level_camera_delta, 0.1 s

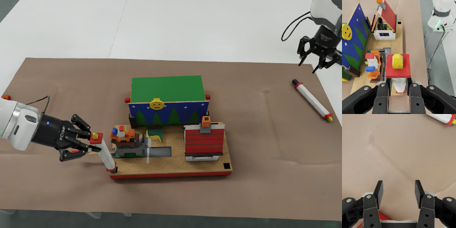R 509 563 609, 0 100 -1, 67 -1 -74, 51. L -214 570 290, 74 68 4, 4 2 -100, 26. Camera 827, 0 82 57, 100 0 0

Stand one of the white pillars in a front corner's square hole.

R500500500500500500501 L498512502502500499474
